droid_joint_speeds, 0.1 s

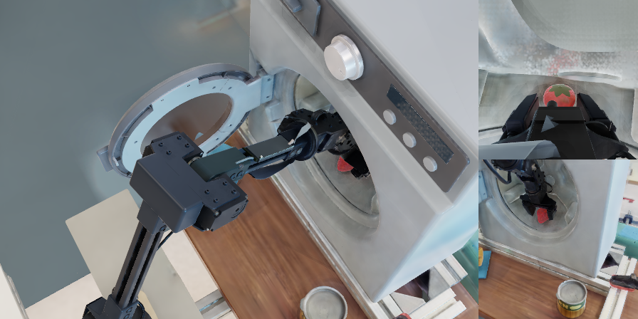R joints 12 28 6 0 32 4, 421 86 136, 39 5 -92, 13 -99 -1, 48. Camera 56 -206 936, 24 41 -88, 86 -51 0

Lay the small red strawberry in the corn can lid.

[-0.01, 0.11, -0.09, 0.01, -0.02, -0.03, 0.00]
